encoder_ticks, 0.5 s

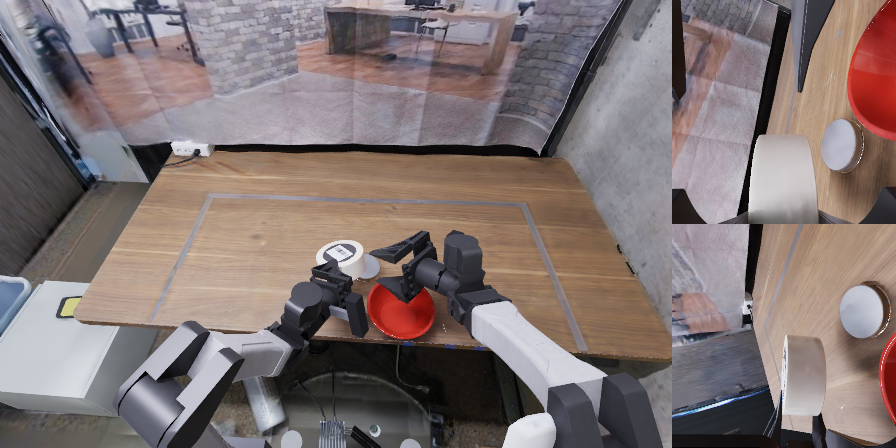R joints 13 86 52 7 -29 77, 372 -39 187, 64 65 -40, -30 -27 -91, 73. L joints -31 94 32 49 0 70, 402 59 125, 84 -50 -21, -34 -20 -92, 45. Camera -59 23 824, 65 4 -75, 6 -100 -1
2196,3023,2634,2123,1714,2926,73,1698,3113,2417,2609,2047,2844,45

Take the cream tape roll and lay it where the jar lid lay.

2196,3023,2634,2125,1714,2924,73,1711,3122,2436,2669,2093,2834,0
